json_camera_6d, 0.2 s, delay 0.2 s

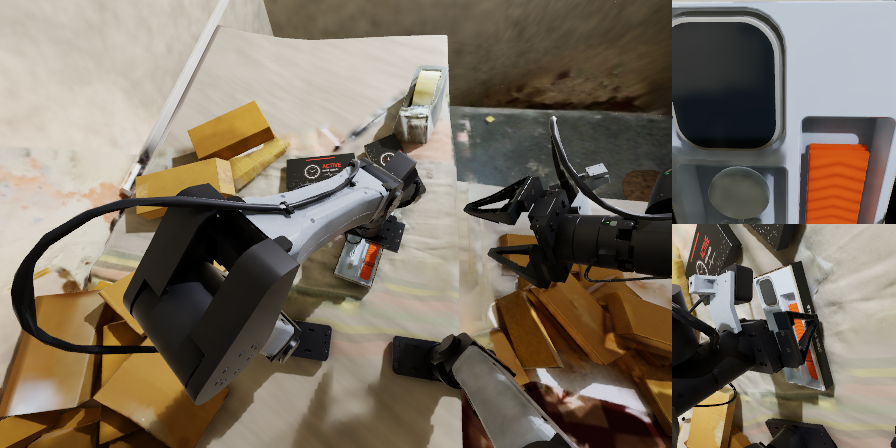R 230 11 357, -49 -7 87, 60 70 39, 98. L 75 29 561, 10 34 94, 94 29 -20, 97. Camera 565, -8 -36 -93
{"right": {"position": [0.230, 0.011, 0.357], "rotation": [0.637, -0.709, 0.303, 0.596, 0.702, 0.390], "gripper": 0.098}, "left": {"position": [0.075, 0.029, 0.561], "rotation": [0.340, -0.895, 0.288, 0.935, 0.291, -0.201], "gripper": 0.097}}

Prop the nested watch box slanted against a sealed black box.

{"right": {"position": [0.230, 0.011, 0.356], "rotation": [0.637, -0.709, 0.302, 0.597, 0.701, 0.389], "gripper": 0.098}, "left": {"position": [0.074, 0.033, 0.565], "rotation": [0.341, -0.891, 0.300, 0.936, 0.293, -0.195], "gripper": 0.097}}
